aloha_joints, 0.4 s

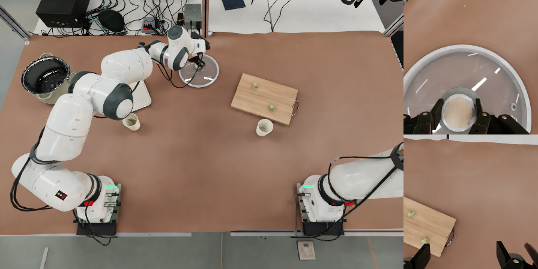R joints 0 8 -5 -79 -1 92 -10, 616 -583 496, 9 -3 -100, 8 -100 4, 89. L joints -31 60 -4 -67 -2 150 14, 714 46 62, 28 -28 -92, -70 -71 0, 48. Camera -89 25 1037, 35 1 -94, 0 -100 -1
[-0.542, 1.050, -0.063, -1.165, -0.041, 2.620, 0.247, 0.54, -0.007, 0.136, -0.086, -1.375, -0.009, 1.608, -0.175, 1.00]

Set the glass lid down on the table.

[-0.541, 1.037, -0.065, -1.182, -0.042, 2.622, 0.249, 0.09, -0.007, 0.136, -0.086, -1.375, -0.009, 1.608, -0.175, 1.00]
